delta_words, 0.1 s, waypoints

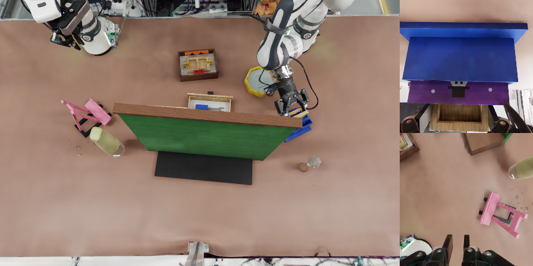R -432 662 564, 0 100 0, -39 0 -92, 17. L 407 946 410, 39 41 -82, 90 1 43, 75. Camera 1042, -1 94 34, 100 2 0

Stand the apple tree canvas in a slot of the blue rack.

R right 20 up 2 away 1 tipnear 1 open 21 L right 1 away 1 tipaway 1 open 10
